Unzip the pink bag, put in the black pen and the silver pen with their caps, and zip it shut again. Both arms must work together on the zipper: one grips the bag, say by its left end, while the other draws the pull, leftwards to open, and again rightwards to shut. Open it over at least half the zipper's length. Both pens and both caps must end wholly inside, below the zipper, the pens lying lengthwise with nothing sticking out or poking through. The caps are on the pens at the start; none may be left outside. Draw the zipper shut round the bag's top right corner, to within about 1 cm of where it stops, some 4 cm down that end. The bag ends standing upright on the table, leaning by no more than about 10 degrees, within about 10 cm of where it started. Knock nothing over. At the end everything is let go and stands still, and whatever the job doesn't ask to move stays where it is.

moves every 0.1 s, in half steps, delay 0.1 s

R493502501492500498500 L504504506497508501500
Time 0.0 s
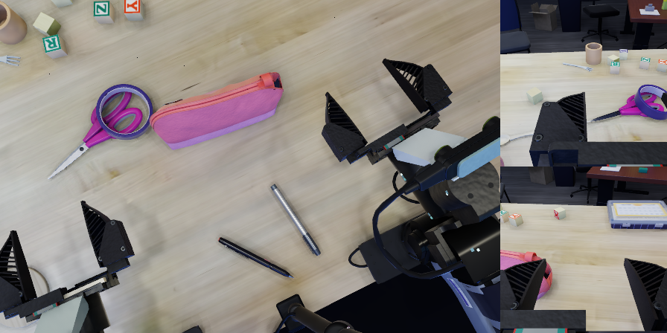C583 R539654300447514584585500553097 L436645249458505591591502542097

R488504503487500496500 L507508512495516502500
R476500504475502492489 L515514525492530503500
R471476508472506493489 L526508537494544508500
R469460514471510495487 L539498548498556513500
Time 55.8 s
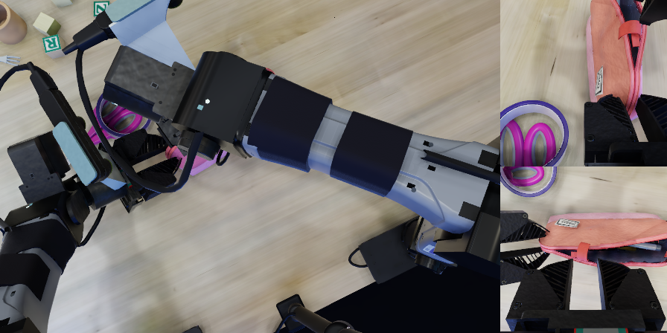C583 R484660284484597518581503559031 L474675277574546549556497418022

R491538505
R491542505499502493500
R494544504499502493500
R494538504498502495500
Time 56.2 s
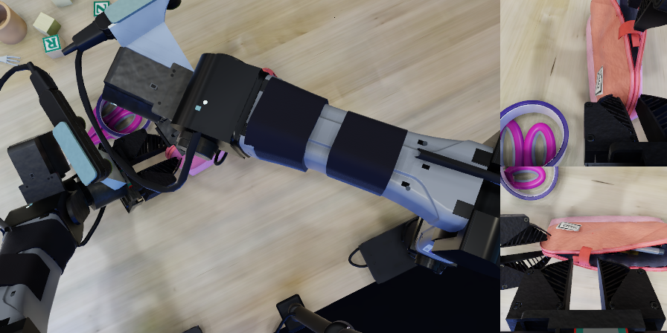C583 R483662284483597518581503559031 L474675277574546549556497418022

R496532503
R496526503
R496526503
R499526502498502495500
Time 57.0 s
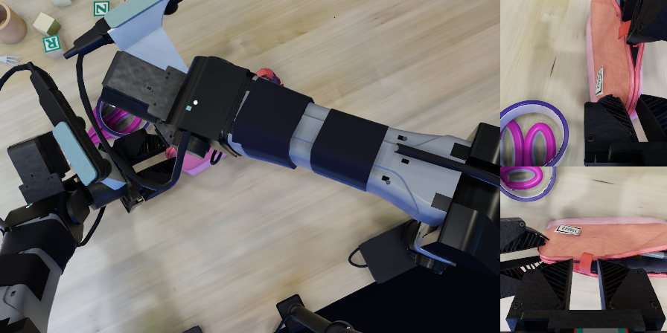C583 R482666285485597517581502558031 L474675277574546549556497418022

hold
hold
R500500500503500499477
R500500500500500500477
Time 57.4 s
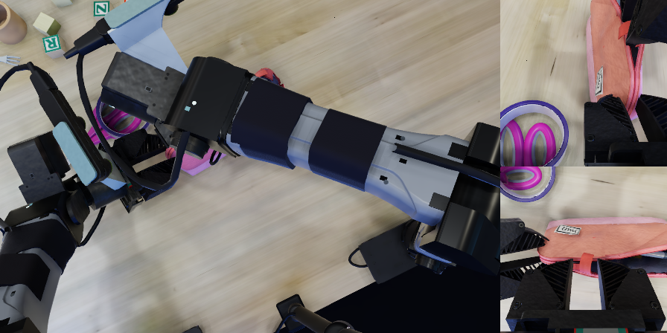C583 R482666285486597517582502558031 L474675277574546549556497418022

R497502496499498502489
R495502496497498501495
R495502496497498501495
R497502496497498501495
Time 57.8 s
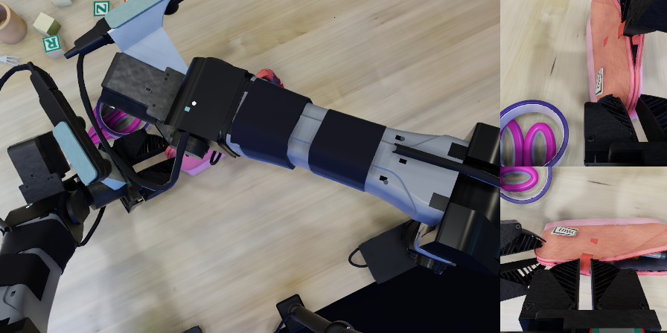C583 R483666285487597519582500557014 L474675277574546549557497418022

R508500502497498501504
R521500508
R546502520496498503500
R568502529
R586504542494496504500
R596506553495496502500
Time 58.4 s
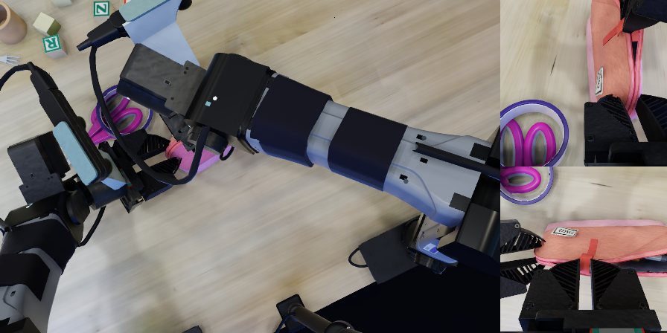C583 R485666287480597516581507558014 L474675277574547549557497418022

R601508558491498505500
R597510558489498510500
R588508553484498519500
R581508548481498526500
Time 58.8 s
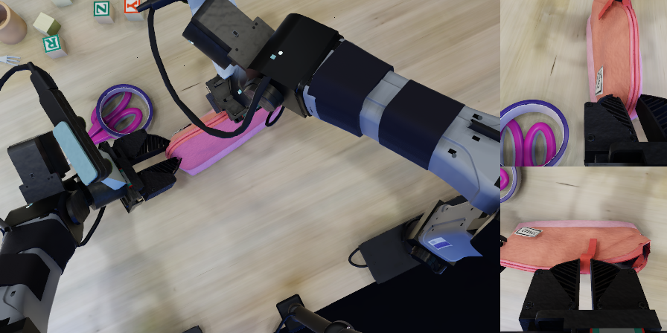C583 R497669296474596510581516557014 L474675277574547549557497418022

R570510543479496530500
R562512537477496533500
R553516528478496532500
R544520524480498528500
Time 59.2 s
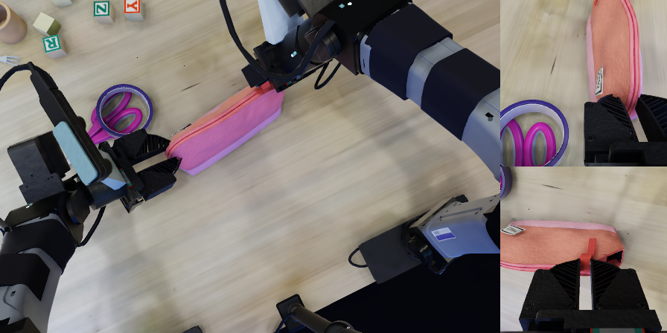C583 R507671303458591499576536554013 L474675277574547549557497418022

R534524521481500526500
R531526519482502523500
R524520514488502516500
R524520509490504511500
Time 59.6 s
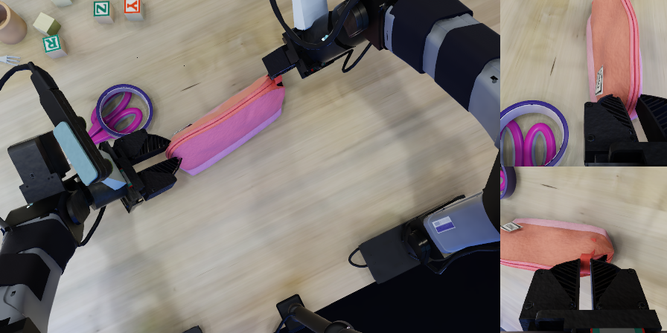C583 R510674306445583490569551551013 L474675277574546549556497417022

R523520507492504507500
R525522508491504505500
R525526508491504505500
R524522505493504501500
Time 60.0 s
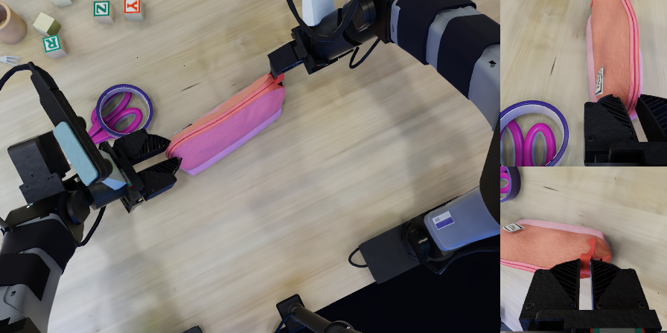C583 R511676308440579487565557550013 L474675277574546549556497417022

R525522503493504501500
R524522501492504498500
R524522501492504498500
R523520498493504497500
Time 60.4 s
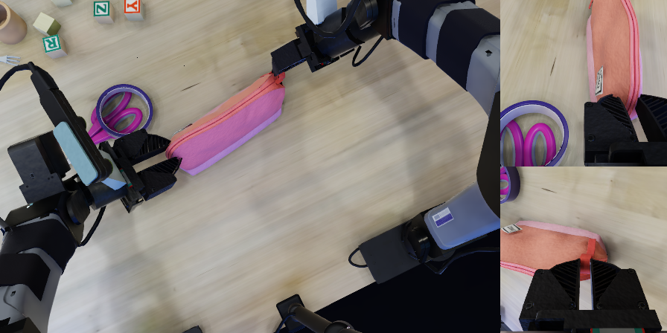C583 R512678309438577486563560549013 L474675277574546549556497417022

R522516495493504497500
R522514495494504495500
R520512494494504495500
R520512494494504495500
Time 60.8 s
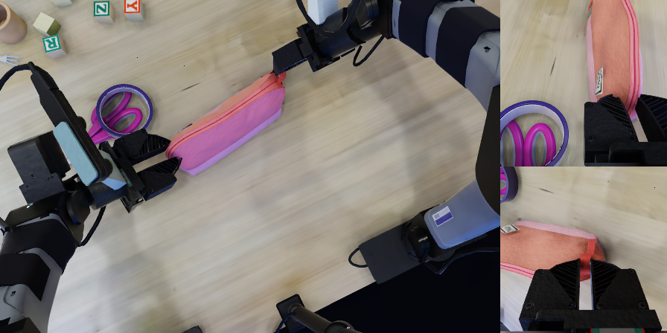C583 R512678309437577486563560549013 L474675277574546549556497417022

R519510493494504495500
R515508496494504495500
R512506497495504496500
R511506496495504496500
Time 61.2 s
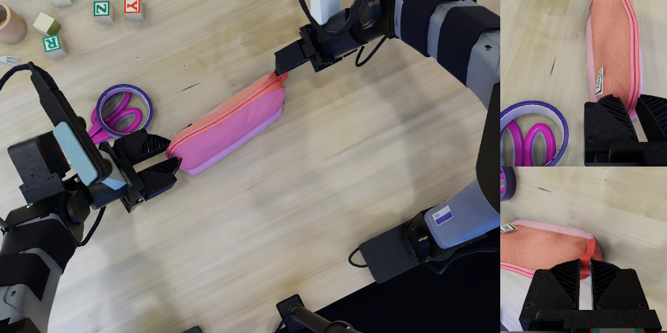C583 R513679309437576486563560549013 L474675277574546549556497417022

R511504496495504496500
R508504497495504496500
R508504497495502496500
R508504497
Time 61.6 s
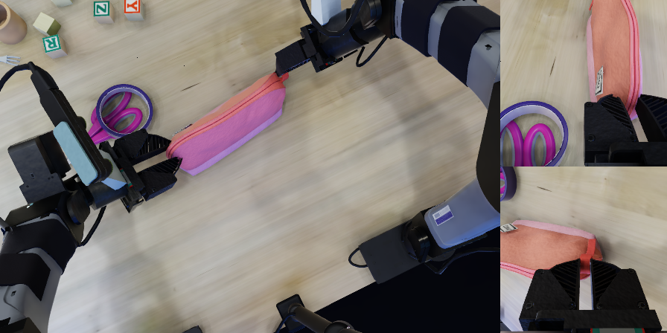C583 R513679309437576486563561549013 L474675277574546549556497417022

R505504498
R505502498
R504502500
R504502500
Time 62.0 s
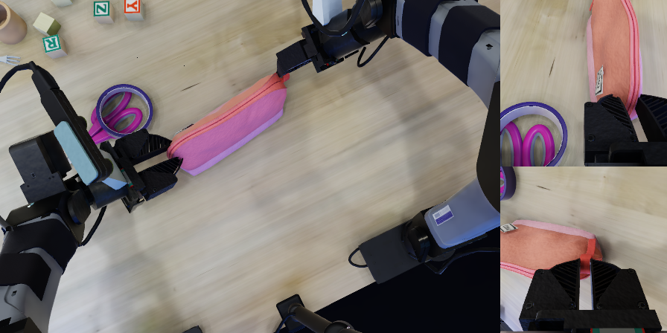C583 R514679309437576485563561548013 L474675277574546549556497417022

hold
hold
R502502501499502497517
R502502501501502498517
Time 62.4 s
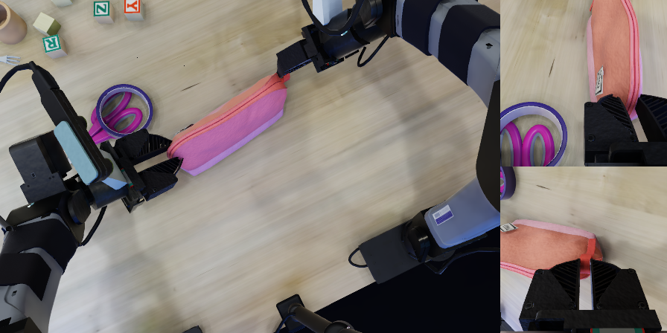C583 R514679309437577485564561547016 L474675277574546549556497417022

R498500499503498499511
R488494497505494504500
R487494498506492505500
R488494501506492505500
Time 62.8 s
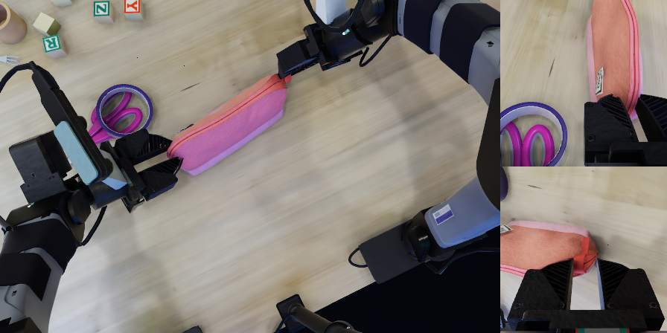C583 R516680309439578485567561543030 L474675277574546549556497417022

R500478504506494505500
R513464506506494505500
R519436507506496505500
R522410509506498505500
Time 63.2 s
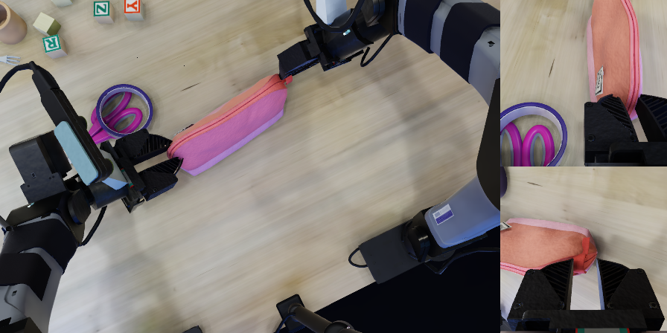C583 R517680308440578484567560544030 L474675277574546549556497417022

R520404514508498506500
R512392512511498510500
R503386508511496514500
R496406505511496514500 L500502500500500500540
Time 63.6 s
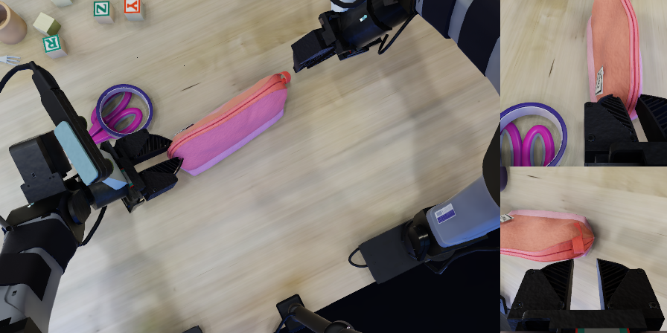C583 R522674309443581483569558543030 L474675277574546549556497417022

R491426505511498514500 L500502500500500500540
R488444503511498514500 L500502500500500500537
R485450508512498517500 L500502500500500500509
R482448514514498518500
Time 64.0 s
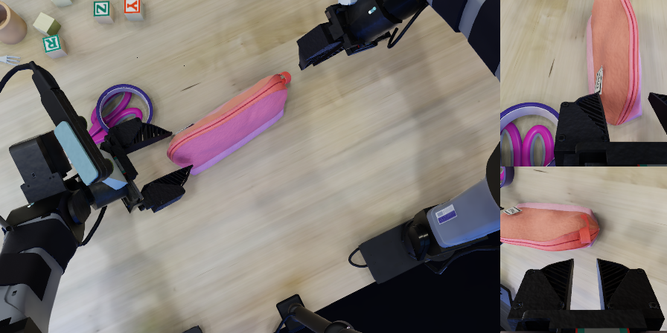C583 R523668308444581481569558542030 L474675277574546549556497417066

R481448515515498516500
R480452515515500516500
R482462509510500516500
R487480505504500511500 L483488490
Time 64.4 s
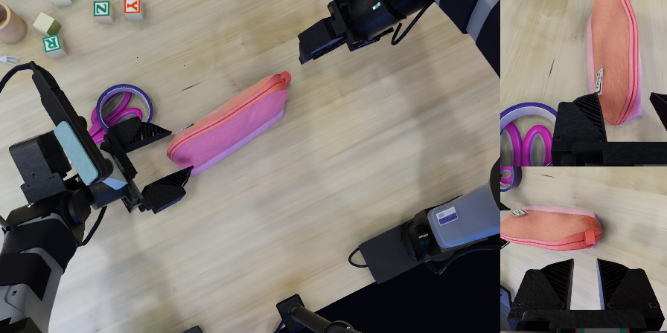C583 R523663309442580485567558546030 L474675277574546549556497417068

R490496506501500507500 L468476480
R495502506 L455462469
R497504507 L457454466
R499506506 L468452465
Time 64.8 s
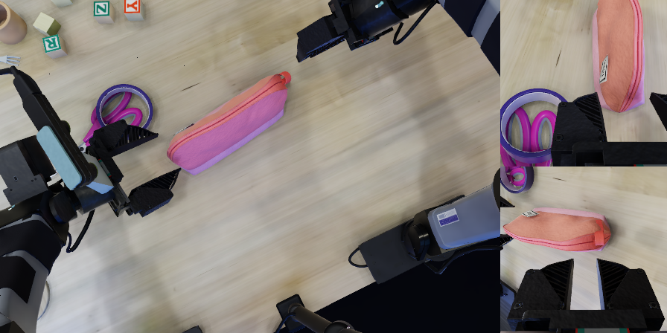C583 R521661309439577485565560546030 L468674275573547550558498419068

R500506504 L482456464499506497500
R500506504 L490462466499506497500
R500506504 L493464468500506496500
R500506504 L495466473500506496500
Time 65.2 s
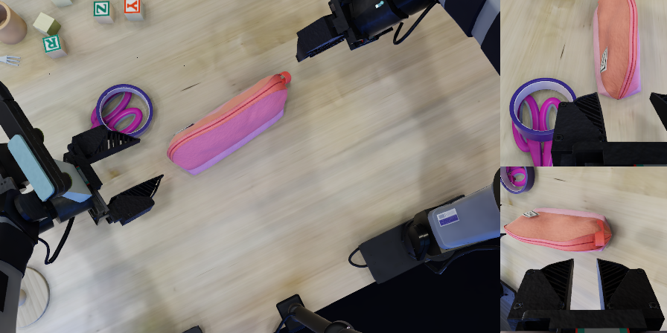C583 R521661309438577485565561546030 L463670273572547550558499418068

R501506503 L495468478500504496500
R502506501 L496470480
R500506500 L496472480498502495500
R500504500 L493470481
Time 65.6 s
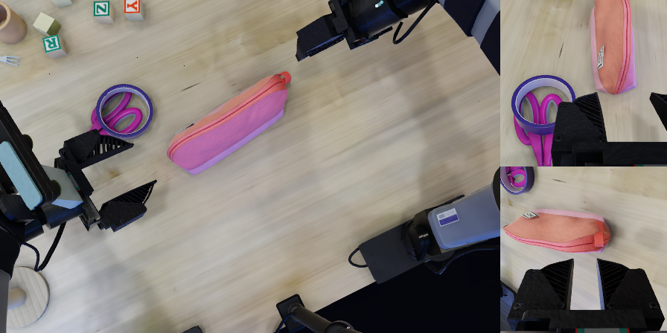C583 R521661310438577485565561546030 L461668270573547550556499417068

L498474486498502495500
L503478488498502495500
L507482490496502494500
L507482490496502494500
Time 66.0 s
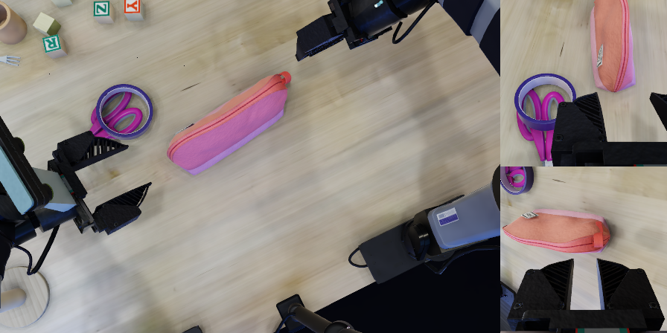C583 R521662310438577485565561546030 L460666269573547550556500417068

L506482492498502495500
L506484492498502495500
L505486494
L503490493
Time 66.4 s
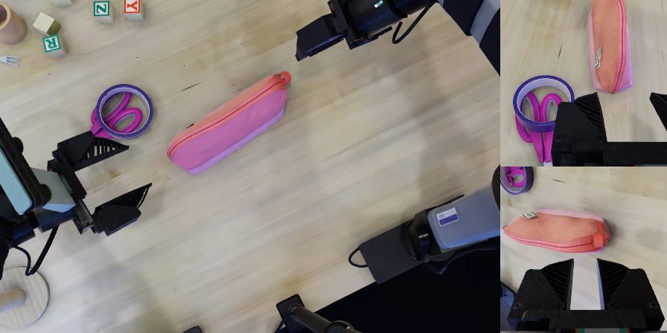C583 R521662310438577485565561546030 L460665269574547549555499417068

L502494496
L501496498
hold
hold
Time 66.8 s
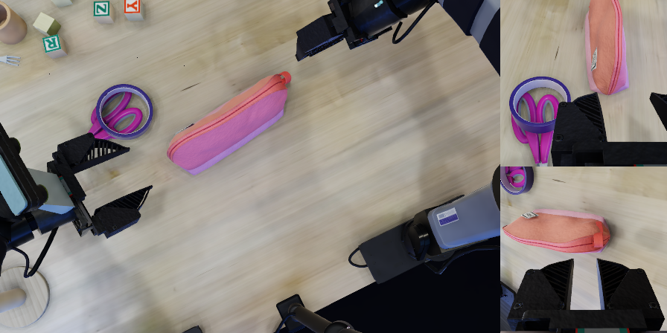C583 R521662310438577485565561546030 L461664268575546548555497417068

hold
hold
hold
hold
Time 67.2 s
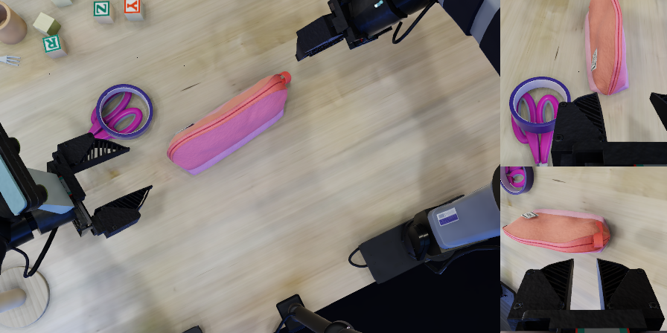C583 R521662310438577485565561546030 L461664268575546548555497417068

hold
hold
hold
hold
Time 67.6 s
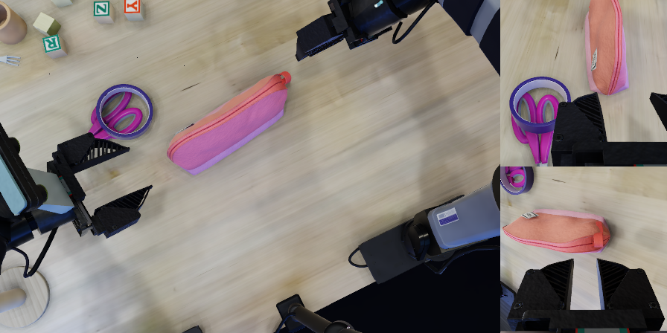C583 R521662310438577485565561546030 L461664268575546548555497417068

hold
hold
hold
hold
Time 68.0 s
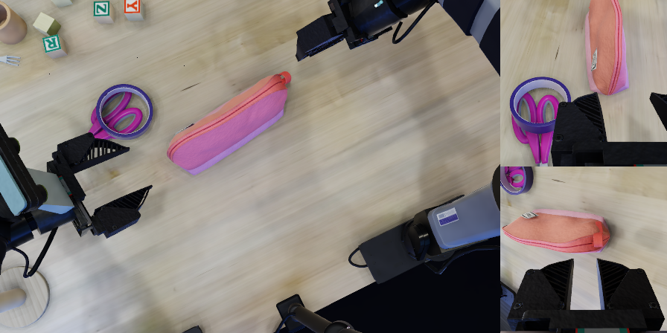C583 R521662310439577485565560546030 L461664268575546548555497417068

done
